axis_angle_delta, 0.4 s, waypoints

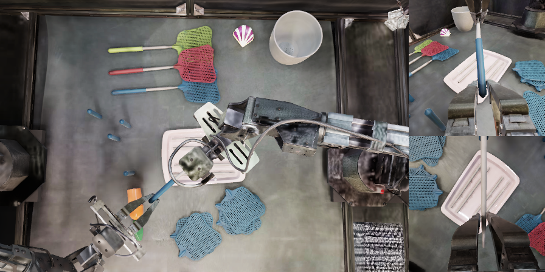R 40 -54 166, -18 22 -96, 77 64 0, 7. L -76 81 133, 62 -73 -28, -76 -65 0, 11. Camera 0 -9 854, 10 -4 -99, 1 -100 4

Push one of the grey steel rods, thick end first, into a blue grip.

right position: 0.0 0.0 0.0; rotation: -0.26 0.32 0.91 0.1; gripper: 0.0
left position: -0.1 0.4 1.2; rotation: 0.77 0.63 -0.12 10.5; gripper: 0.0
